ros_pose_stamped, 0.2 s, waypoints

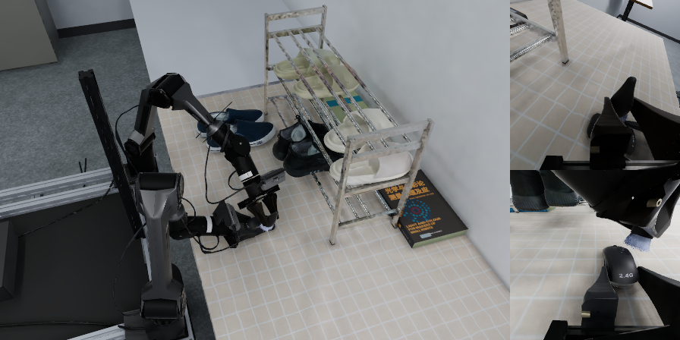R 271 -66 20, 92 2 -40, 3 -100 1, 51. L 326 -95 78, 22 -75 -62, -90 -41 18, 35. Camera 81 -788 1037, 19 67 -72, 96 -28 0
right_pose: {position: {x: 0.2709, y: -0.0656, z: 0.0197}, orientation: {x: -0.837, y: -0.012, z: -0.547, w: 0.004}}
right_gripper: {position: 0.0508}
left_pose: {position: {x: 0.3257, y: -0.0952, z: 0.0777}, orientation: {x: 0.777, y: -0.454, z: 0.318, w: 0.299}}
left_gripper: {position: 0.0352}

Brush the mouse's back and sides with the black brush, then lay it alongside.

right_pose: {position: {x: 0.2707, y: -0.0657, z: 0.0197}, orientation: {x: -0.837, y: -0.013, z: -0.547, w: 0.004}}
right_gripper: {position: 0.0107}
left_pose: {position: {x: 0.3239, y: -0.0926, z: 0.0678}, orientation: {x: 0.752, y: -0.488, z: 0.328, w: 0.298}}
left_gripper: {position: 0.0000}
